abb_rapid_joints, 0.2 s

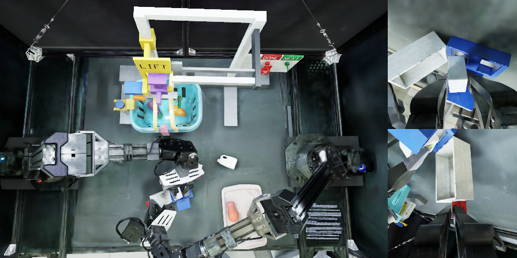R joints 27 52 -43 -46 81 63, -139 110 98, 61 36 -70, -76 53 -38, 0. L joints 4 38 -5 -41 77 -94, -108 27 52, -66 18 -73, 23 -87 -43, 20. Camera 1 -1 899, 14 -3 -99, 0 -100 3
T_ROB_R: MoveAbsJ [27.0,52.4,-43.4,-46.2,81.0,62.6], vmax, fine, tool0;
T_ROB_R: g_MoveTo 0.0;
T_ROB_L: MoveAbsJ [3.8,37.9,-5.2,-40.6,77.4,-94.3], vmax, fine, tool0;
T_ROB_L: g_MoveTo 20.4;

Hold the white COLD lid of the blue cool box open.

T_ROB_L: MoveAbsJ [3.9,38.3,-5.3,-40.8,77.3,-93.8], vmax, fine, tool0;
T_ROB_L: g_MoveTo 0.0;
